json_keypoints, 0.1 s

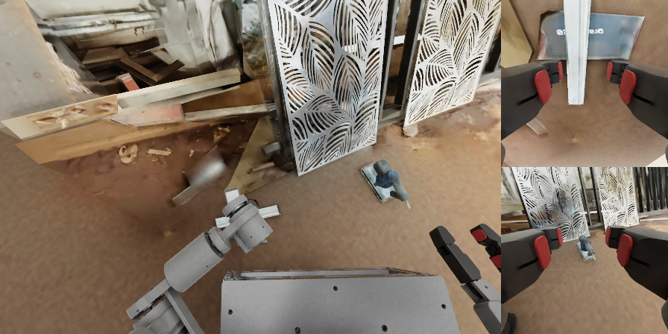R 278 -434 318, 93 2 -38, 2 -100 0, 106. L 344 227 19, 0 1 -100, -98 -20 0, 106. Camera 261 199 941, 35 -2 -94, -2 -100 2
{"right": {"points": [167.2, -436.2, 363.3, 277.2, -371.0, 318.2, 279.8, -496.9, 318.3]}, "left": {"points": [344.2, 226.5, 138.7, 282.5, 214.5, 18.6, 405.9, 240.1, 18.8]}}

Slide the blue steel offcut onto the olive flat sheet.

{"right": {"points": [167.2, -436.2, 363.3, 277.2, -371.1, 318.2, 279.7, -497.0, 318.3]}, "left": {"points": [343.9, 223.8, 138.6, 282.7, 211.2, 18.4, 405.6, 238.5, 18.8]}}
